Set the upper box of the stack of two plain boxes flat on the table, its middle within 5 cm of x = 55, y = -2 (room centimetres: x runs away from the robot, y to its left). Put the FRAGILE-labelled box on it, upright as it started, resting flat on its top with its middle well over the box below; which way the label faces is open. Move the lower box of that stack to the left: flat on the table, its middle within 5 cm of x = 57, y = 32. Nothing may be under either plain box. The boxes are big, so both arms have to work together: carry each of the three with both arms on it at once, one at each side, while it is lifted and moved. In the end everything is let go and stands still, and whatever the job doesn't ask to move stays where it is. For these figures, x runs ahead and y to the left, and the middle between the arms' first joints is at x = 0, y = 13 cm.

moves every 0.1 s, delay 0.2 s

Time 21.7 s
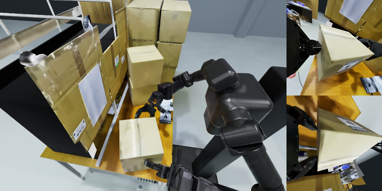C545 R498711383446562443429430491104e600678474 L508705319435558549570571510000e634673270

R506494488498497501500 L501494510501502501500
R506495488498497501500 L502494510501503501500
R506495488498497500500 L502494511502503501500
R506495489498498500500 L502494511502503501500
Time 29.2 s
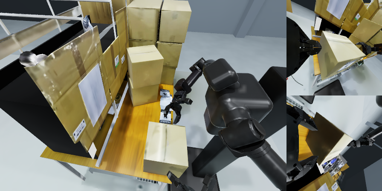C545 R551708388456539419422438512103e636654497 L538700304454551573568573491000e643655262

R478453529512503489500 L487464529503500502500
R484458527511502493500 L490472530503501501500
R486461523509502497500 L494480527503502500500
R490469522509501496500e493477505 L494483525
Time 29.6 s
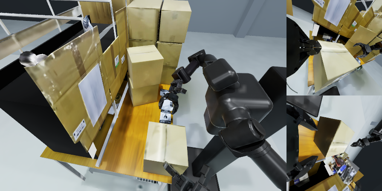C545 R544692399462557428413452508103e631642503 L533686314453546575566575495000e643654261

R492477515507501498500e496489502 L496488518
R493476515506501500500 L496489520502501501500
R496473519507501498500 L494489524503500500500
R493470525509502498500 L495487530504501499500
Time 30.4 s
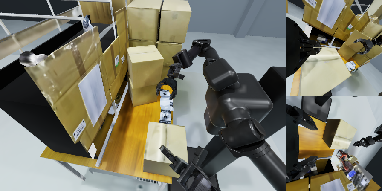C545 R541675411466572440409459503103e628622506 L530678331455543578568574498000e638655259

R492471524508503501500 L498492523
R494474519506502502500e510461495 L498493522502501500500
R499475522506501500500e515451492 L497493527503501499500e486507498
R497475530509502500500 L498491534503502499500
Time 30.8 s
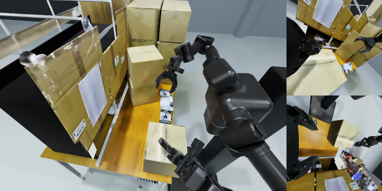C545 R540664420465578448408460501103e630614505 L528675341457541580569573500000e634655257

R498483519505502500500 L497493523
R498481520505502501500 L499493524502502500500
R500478525507501500500 L497493528503501499500
R498474531508502501500 L499490535503502499500
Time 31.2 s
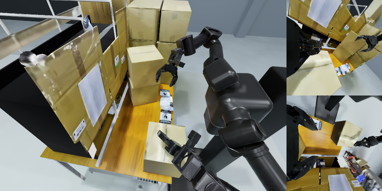C545 R540657429465583456408461499103e635602503 L527673351458540582570571501000e627657255

R498482520505502501500 L499493524
R499484522505502501500 L499492524502502500500
R501482527506502500500 L497491529
R499477533507502501500 L499489535502502499500
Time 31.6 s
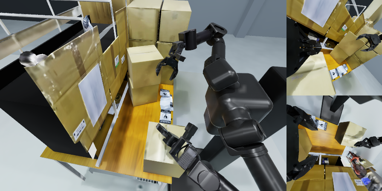C545 R540649438465586464408461497103e639597500 L526671361460538584572570503000e617656253

R499484522505501501500 L500491524
R499487523505502501500 L499490522501502501500
R501486530506502500500 L497487528502500500500
R500483536507502500500 L498485533502501500500
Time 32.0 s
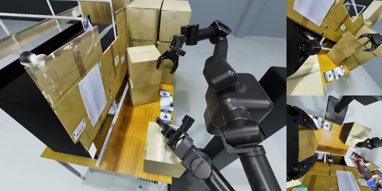C545 R540643448464589472408461495103e643593498 L526668372462536585573568504000e604654251

R499488524504502500500 L499487523e469500504
R499491524504502500500 L497485522501501503500e472510510
R500490531505501500500 L496483527503501501500
R500488537506502500500 L496478533503501501500
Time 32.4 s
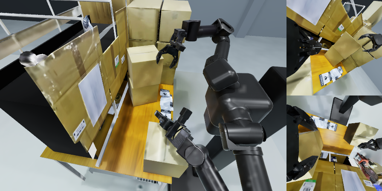C545 R540638460463591479408461493103e646591497 L525665382462536585574567505000e590654253

R500492525504502500500 L497481523503501502500
R499494525504501500500 L499478525504502503500
R498494532505500499500 L497484527
R498493538505502499500 L498480533503500501500
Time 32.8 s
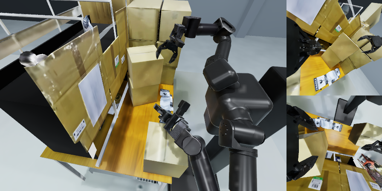C545 R540634471463592487408462491103e647591496 L524660391463533587574567506000e579662261

R498496525503501500500 L500481524503501501500
R498497525503501499500e496505504 L501482524503501501500
R497497532505501499500 L498484527
R494496536505501500500 L499481533503501501500
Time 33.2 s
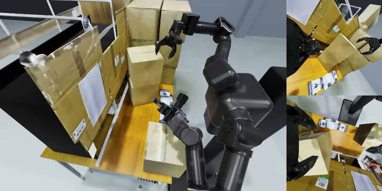C545 R540632484464593493407464490103e646591496 L523655401462532587575566508000e569668272

R497498524 L500484523503501502500
R496499525503500499500 L499487523
R494500532504500499500 L498487527502500501500
R492500536504500500500 L500483533503500501500
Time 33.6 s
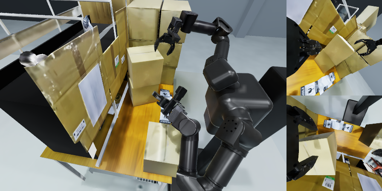C545 R538631495465594499407465487103e643593498 L522651410462530588574566510000e560670284

R495501524 L500488523
R493501524503500500500 L502488524
R491501531504500499500e486497501 L499489528502500501500
R489502535504500499500e483495501 L501487534503500502500
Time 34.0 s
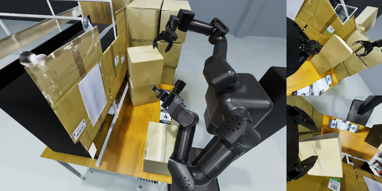C545 R536631507465593504407466485103e639594499 L522647420462528588574566511000e553670296

R493502525503501499500 L501492523
R491503523502500500500 L503493524
R487503529503499500500 L501493529502500501500
R485505535504500500500 L503491535
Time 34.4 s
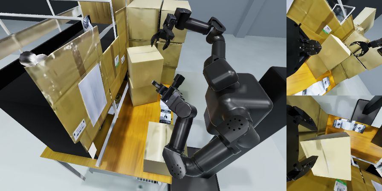C545 R532632518465593509407467482103e633593500 L522644431461525589573567513000e548669307

R491504524503500499500 L503495524
R490504523503500499500 L503495524502500501500
R484503528503499500500 L501497530
R484505531503500500500 L504499534502500500500
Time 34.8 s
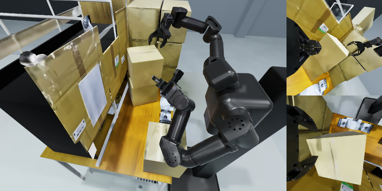C545 R527633529465593512408468480103e626591499 L522641441461522589573567515000e546668317

R489505521 L504497523
R491505517502500499500 L504499519501500501500
R489503516 L502499519
R490503515502500500500 L503500519501500501500
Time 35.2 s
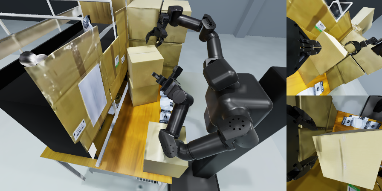C545 R522634539465592515408468478103e616589498 L523641451460520589573567517000e547668326

R491503512 L502499515
R493502510 L502500512501500500500
R495501506 L502499507e496494502
R496501505501500500500 L502500506e494493500
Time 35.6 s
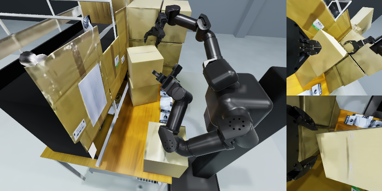C545 R519635544465592517408469477103e609588496 L524642457460519590572567518000e547668330

R496500504 L499499505
R496499504 L499500506
R496500504 L501499507501500501500
R495500504501499501500 L501499507
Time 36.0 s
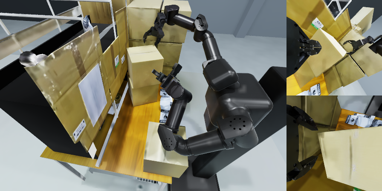C545 R518635546465592517408469477103e605589496 L524642459460519590573566518000e546666331

R495500505 L502501506e496495501
R497500503 L501501504e495493500
R498500501 L499498502
hold
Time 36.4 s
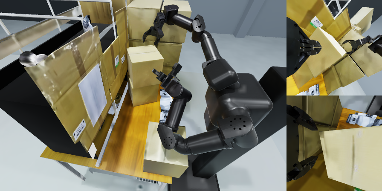C545 R516636547464592518408469476103e603590495 L524642462460518590572566519000e545665332

hold
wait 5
R497511501 L496502508
R494522503 L493503517
R495532503500501498500 L491503523500501500500
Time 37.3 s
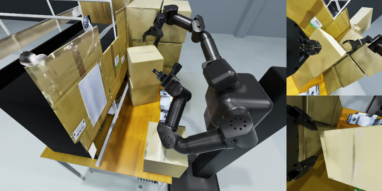C545 R515636547463591518409467476103e602590495 L524642463460518590572567519000e545664333

R495535503 L491503525
R499524495 L492503521
R504513490 L495501519e495487510
R504502485 L498499512e493487504
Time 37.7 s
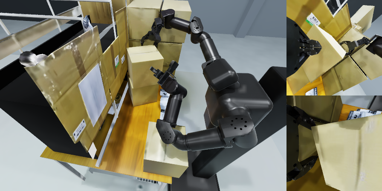C545 R513647548465592519408469477103e603592496 L520644472460518590572567518000e545662337

R504500485 L497497506
R503490487 L499487502
R500480488 L500477502
R498477489 L501471502
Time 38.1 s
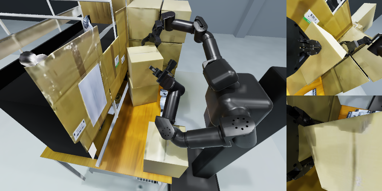C545 R515647545465592520407470479103e608590497 L519644475460520590573566518000e543657340

R496478491e498496498 L501468502503501502500
R497488491 L502477502502501502500
R496497490 L502485502e497492501
R498502491 L502490502
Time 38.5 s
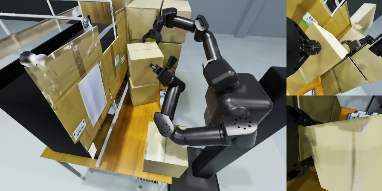C545 R515639544465591520407469479103e608589496 L519637475461520590573566517000e540652340

R498501491 L502492502
R498501491 L502492502
R498501491 L503492502
R498501491 L503492502
R498501491 L502492502
R498501491 L503492502
R498501491 L503492502
R498501491 L503492502
R498501490 L503492502
R498501490 L503492502
R497501479497498500500 L499492492
R497502468495499499500 L495492482500501500500
R496501458493499499500 L491492472498502500500
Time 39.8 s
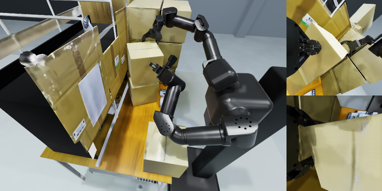C545 R515639543465592520407469480103e609589497 L518637474460520590572567517000e539650338

R495500453493499499500 L489490468497502500500
R495499454493499499500 L489489469498501500500
R496499455493499499500 L490489469498501501500
R497500453493499499500 L490490468498502501500e493486467
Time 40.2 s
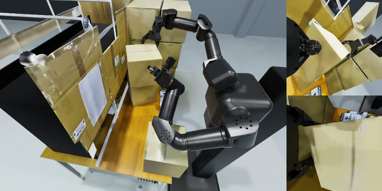C545 R514639530467593514406469486103e613587497 L513637461462526589574566513000e536648328

R497500452493499500500 L489490467497502500500e494485466
R497499466495498500500 L494490480
R498500466495498500500 L495490481499501501500
R497500459494500499500e503501501 L493492475498502501500
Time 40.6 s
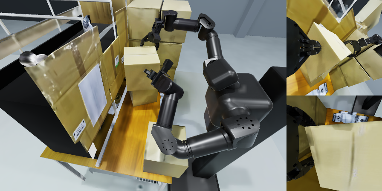C545 R512639517468594507406468491103e615586496 L508636449463531588575566509000e534644316

R497499452493500499500 L490490469498502501500
R497498465495498500500 L495491481
R498499465495498500500 L497491481499502501500
R497498458494499500500 L495492475497502501500
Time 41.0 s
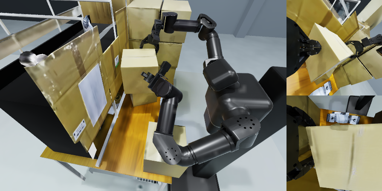C545 R512640506469595502405469496103e616586496 L504635438463534586575566506000e534641307

R495497452493499501500 L492491469497502501500
R497496465495498501500 L497492481
R498497465496498501500 L497493481498502501500
R498498459494500500500 L495493476497502501500
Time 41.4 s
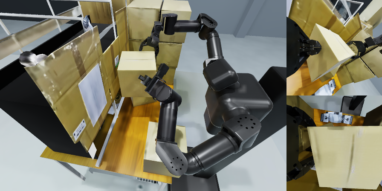C545 R510640494469595496405469501103e616584495 L499635428464539585575566502000e536638297

R497497452493500500500 L492491470497502502500
R498497466496498501500 L498492482498503502500
R498498466496498501500 L498494483498502501500e506499487
R498499459494500500500 L495495477497502501500e507499484
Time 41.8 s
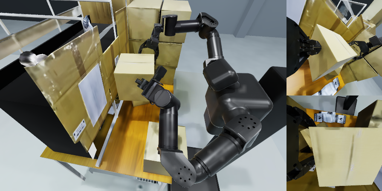C545 R509639482468594490405469506103e615582494 L495634417464543583575566498000e538635289

R497499453494499501500 L493497471496502501500
R499499467496498501500e496500499 L498498483498502501500
R499505468495498501500e496504502 L498502485497502501500
R498511462493499501500 L497508481495501501500
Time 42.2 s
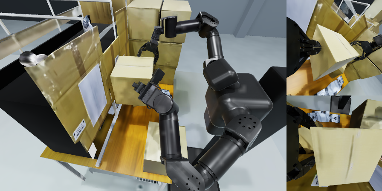C545 R508640470467593485406468511103e614580493 L491634406463547580575566495000e542633282

R498514456492499501500 L495512476494500501500
R500508470495498500500 L500506487497502501500
R501515477497497500500 L503513493497502501500
R500525476496498501500 L502524493496500502500
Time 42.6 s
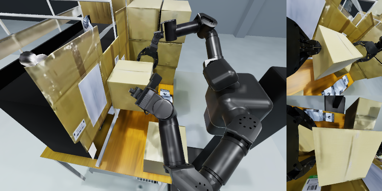C545 R506645460466591478406469516103e612582493 L487638397462553576574566492000e545632277

R502533473495498500500 L502533491494500501500e506512495
R503520480497498499500 L505521497497501500500e503510499
R503521487 L507522503498501499500
R500527489e493511505 L506528505498500501500
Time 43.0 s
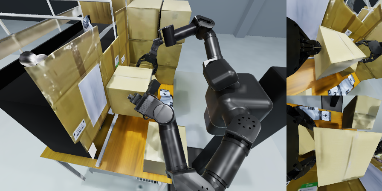C545 R506655454466590475406469518103e609584494 L485648392459557571574567489000e547634274

R503537489e492514506 L508538505497500500500
R504524489 L509525505
R503523491501498500500 L509524506499502500500
R501529493502499500500 L507528508499501501500
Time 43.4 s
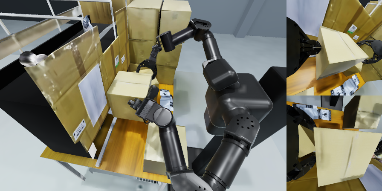C545 R505666453466591476406469518103e606587495 L484659391457559568574566489000e548638274

R504538493503499498500 L510538508498501499500
R504525494 L510524509e501515505
R504524494502499499500 L509524509499502499500e502516505
R501530495504500499500 L507529509500501500500
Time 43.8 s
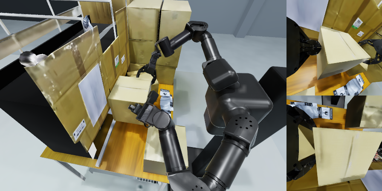C545 R505677454466592480407469517103e602589494 L484671391455561565574567489000e549642274

R503538494505500498500 L509538509499501499500
R504524493503499499500e487506497 L509525508
R503523493504499499500 L508524509
R500528494506500499500 L505528509
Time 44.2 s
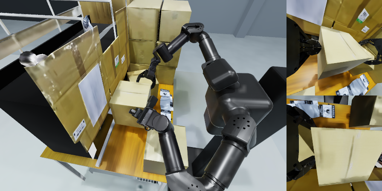C545 R506689455467593487407469518103e596590492 L484683391454563563574566488000e550647275

R503535494508500497500 L508538508500502499500
R502535494509501498500 L508537508
R501535494509501498500 L507536509e508521505
R501529493506500498500 L508530508e507519505
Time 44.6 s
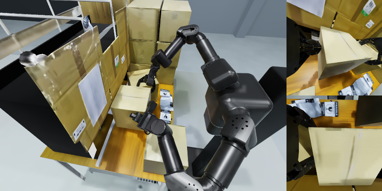C545 R505702456467595500407468518103e587592488 L483695392453562563573567488000e552652276

R501523492 L509524508
R500515494e493512500 L506512507
R500510495 L506508505
R502503503 L504502493
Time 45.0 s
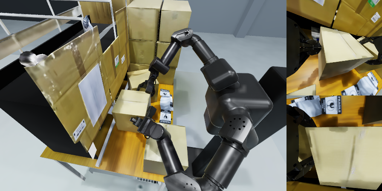C545 R506712457469595506407469517103e580595485 L484706392454563563574566488000e554656276

R504499511 L503500482
R504498511 L499498483
R505492506 L500497486
R507486501 L505495491
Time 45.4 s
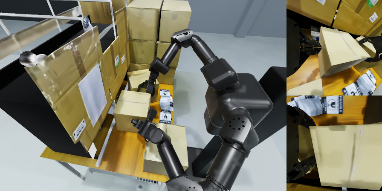C545 R506712460469595505407468516103e582595487 L484706388455562564573567487000e556655273

R505484501 L505494491
R504487501 L505496493
R505490502 L504497494
R504492501 L503498495
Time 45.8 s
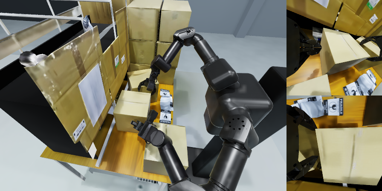C545 R508707460469595504406468516103e586593488 L486704385455562564573567487000e558653270

R503494501 L502498496
R503495500 L503498497
R504495501 L503498497
R504495501 L503499496
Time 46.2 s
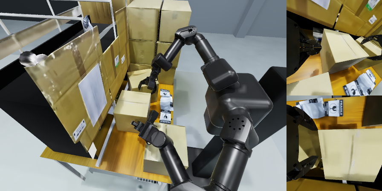C545 R509704460469595505406468516103e587592489 L486702384455562564573567487000e559652269

R504495501 L502499496
R503498500 L502500498
R502500500
R502501500
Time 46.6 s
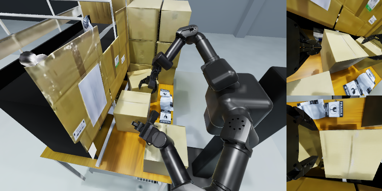C545 R509702460469595505406468516103e589591489 L487702383455562564573567488000e559652268

R502501500
R502501500
hold
hold
hold
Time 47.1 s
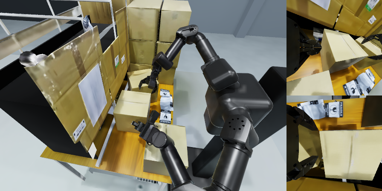C545 R510702460469595504406469516103e590591490 L487702383455562564574567487000e560651267

hold
R499494505498499499500 L502493499503501498500
R498487509496497497500 L505486499506503496500
R493478519493495497500 L508477498509504493500
R492474524491493497500 L513472498511505490500
R493476531491495497500 L517471500511503488500
R494479531492495498500 L520474501509501487500
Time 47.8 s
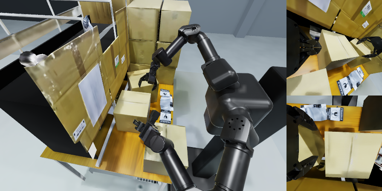C545 R509696465475597493403476510103e595591493 L493693384467557575580559490000e562649264

R495485524495497499500 L518481503506501490500
R496490525497498499500 L519483506504500491500
R498491526497496499500 L526483510504499488500
R498493528497497499500 L526481511505500489500
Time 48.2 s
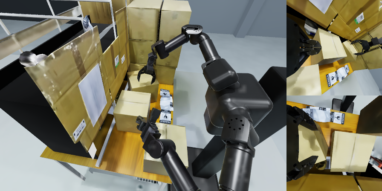C545 R508689474479596483402480505103e601595497 L501686385477555580589545495000e564646262

R499496527497498499500 L524483513503499490500e499504503
R500497528498497500500 L526487515501497490500e495507507
R500497530499497500500 L532485521502498489500
R500498520 L520490513502499494500
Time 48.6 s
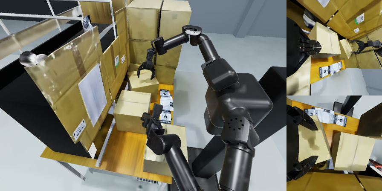C545 R509687485482596478402482501103e601598498 L512680389484555582596529499000e563647262

R500500519501499501500 L517490516501499496500
R502500523501498501500 L523493520499498493500
R502501529501498501500 L529489527500498493500
R501501520 L518489520501499496500
